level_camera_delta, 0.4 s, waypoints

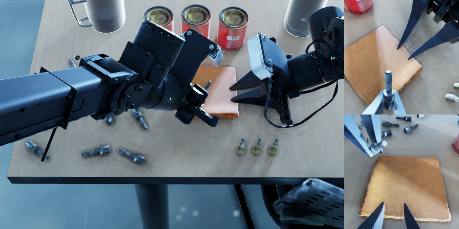R 115 680 458, -88 48 -2, -1 2 100, 21. L 39 648 422, 53 76 39, 69 -12 -71, 12. Camera 698, 0 86 52, 100 0 0

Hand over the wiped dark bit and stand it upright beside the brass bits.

R484414481490506507499 L504470506538549489488
